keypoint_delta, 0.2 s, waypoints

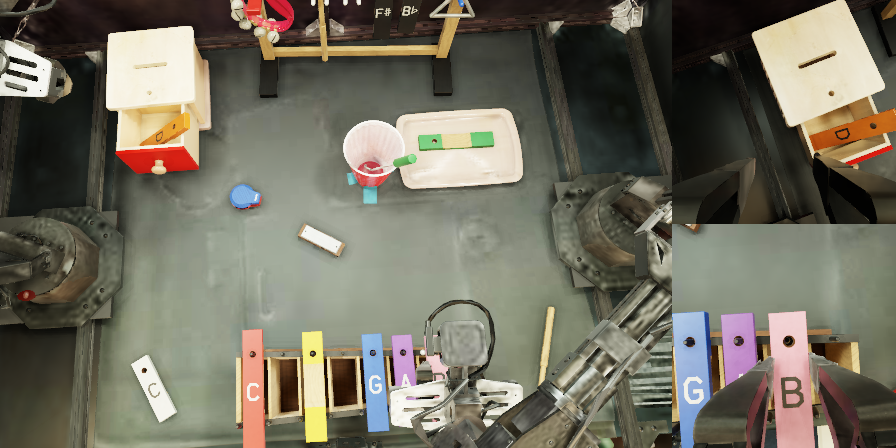R 127 698 6, -2 87 50, 100 -1 5, 27. L -410 618 391, 12 90 41, 96 0 -28, 42. Camera 854, -1 96 28, 100 1 0

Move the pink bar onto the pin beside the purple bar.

R500498500527499501473500499 L500500500504500499496500501
